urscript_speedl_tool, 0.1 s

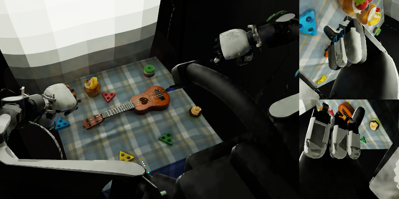R 283 703 855, -1 100 0, 100 1 -3, 57, tips 40 116 72, 44 37 85, 26 79 3, 39 82 -12, 57 74 -22. L -316 817 681, -5 100 -4, 62 6 79, 52, tips 22 -111 82, 23 -38 89, 19 -76 14, 35 -75 4, 52 -75 -7. Camera 857, 0 73 69, 100 0 0

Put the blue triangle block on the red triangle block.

speedl(in_tool([0.000, 0.000, 0.000, 0.00, 0.00, 0.00]), a=5) # right
rq_move(89) # right
set_thumb([0.000, 0.000, 0.000]) # right
set_index([0.000, 0.000, 0.000]) # right
set_middle([0.000, 0.000, 0.000]) # right
set_ring([0.000, 0.000, 0.000]) # right
set_little([0.000, 0.000, 0.000]) # right
speedl(in_tool([0.002, 0.001, 0.003, -0.04, 0.04, -0.06]), a=5) # left
rq_move(97) # left
set_thumb([0.000, 0.000, 0.000]) # left
set_index([0.000, 0.000, 0.000]) # left
set_middle([0.000, 0.000, 0.000]) # left
set_ring([0.000, 0.000, 0.000]) # left
set_little([0.000, 0.000, 0.000]) # left
